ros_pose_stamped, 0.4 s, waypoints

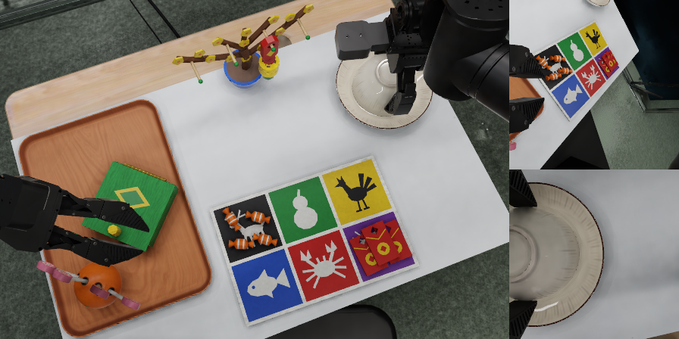R 544 -206 30, 0 0 -100, 100 8 0, 107. L 240 202 207, -12 -70 -71, -95 29 -13, 25. Camera 150 39 877, 26 0 -96, -1 -100 0
right_pose: {position: {x: 0.5438, y: -0.2059, z: 0.0301}, orientation: {x: 0.676, y: 0.736, z: 0.000, w: 0.002}}
right_gripper: {position: 0.1072}
left_pose: {position: {x: 0.2400, y: 0.2019, z: 0.2068}, orientation: {x: 0.530, y: -0.757, z: 0.272, w: 0.270}}
left_gripper: {position: 0.0249}

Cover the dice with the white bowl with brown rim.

right_pose: {position: {x: 0.5447, y: -0.2059, z: 0.0299}, orientation: {x: 0.676, y: 0.736, z: 0.000, w: 0.002}}
right_gripper: {position: 0.1078}
left_pose: {position: {x: 0.2399, y: 0.2019, z: 0.2067}, orientation: {x: 0.530, y: -0.756, z: 0.272, w: 0.270}}
left_gripper: {position: 0.0245}
